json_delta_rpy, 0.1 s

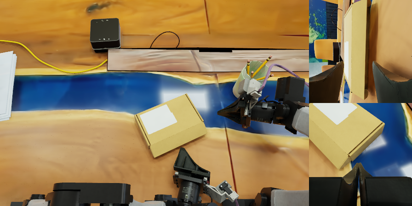R 286 -220 98, 33 88 -34, 93 -36 -2, 0. L 160 -100 50, 92 -31 -22, -27 -15 -95, 47. Camera -7 1 729, 46 -1 -89, -1 -100 1

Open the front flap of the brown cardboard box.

{"left": {"position": {"x": 3.1, "y": 1.1, "z": 0.3}}}
